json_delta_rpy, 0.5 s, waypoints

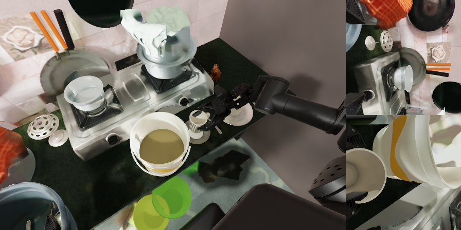R 444 -271 120, 25 71 -65, 94 -34 -1, 70. L 377 325 327, 93 -27 -25, -29 -96 -2, 108. Camera 163 46 819, 45 -30 -84, -56 -83 0

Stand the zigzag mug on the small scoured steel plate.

{"right": {"rotation": {"roll": 0.0, "pitch": 0.0, "yaw": -0.1}, "grip": 0.26}, "left": {"position": {"x": -3.4, "y": 3.9, "z": 2.2}, "rotation": {"roll": 1.0, "pitch": 0.0, "yaw": 0.3}}}
